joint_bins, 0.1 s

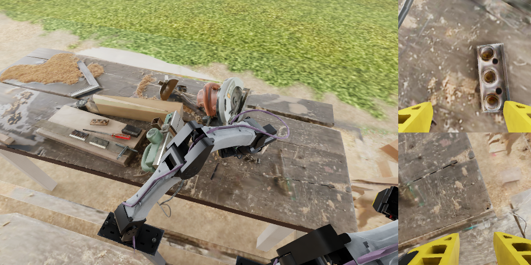R joints -56 77 84 -74 -18 -36, 203 -436 266, 47 -13 -87, -27 -96 -1, 29. L joints -42 139 115 -67 -35 -77, 408 -13 55, 38 42 -82, 59 -79 -13, 62. Camera -107 -44 777, 60 19 -78, 30 -95 0

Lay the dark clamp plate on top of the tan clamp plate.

128 128 128 128 128 128 79 127 130 131 127 128 127 164
